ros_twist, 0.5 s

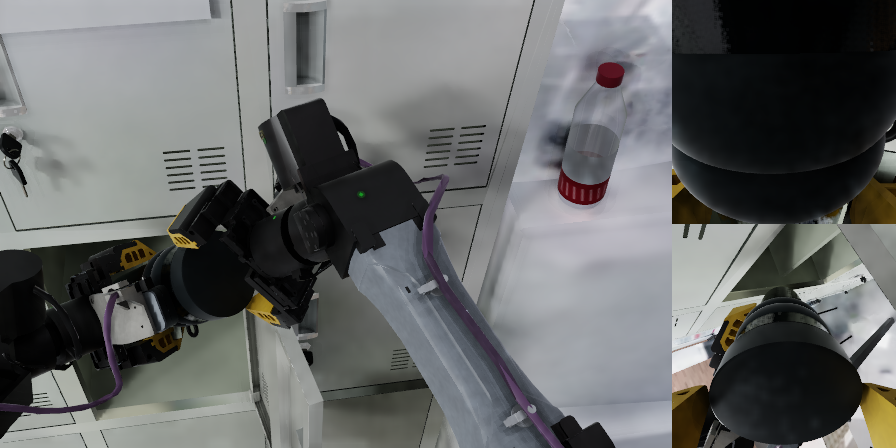R 251 -62 515, 36 59 -72, -36 -63 -69, 92. L 292 9 434, 55 -78 -30, -72 -26 -64, 73. Camera -230 -77 1112, 66 -13 -74, -16 -99 3

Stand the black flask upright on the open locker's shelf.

right_twist: {linear: {x: -0.066, y: -0.040, z: 0.086}, angular: {x: 0.06, y: -0.21, z: 0.00}}
right_gripper: {position: 0.093}
left_twist: {linear: {x: 0.001, y: 0.006, z: -0.030}, angular: {x: -0.17, y: 0.04, z: 0.24}}
left_gripper: {position: 0.032}
